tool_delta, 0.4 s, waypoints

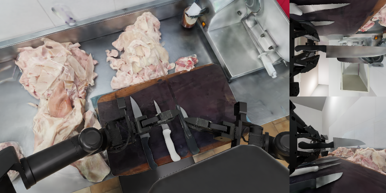R 149 648 123, -96 1 27, 1 100 -1, 27. L 124 649 152, 95 -1 32, 0 -100 -1, 51. Camera 807, 0 95 32, 100 0 0

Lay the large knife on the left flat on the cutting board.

R500500500500500500473 L500499507500500500499
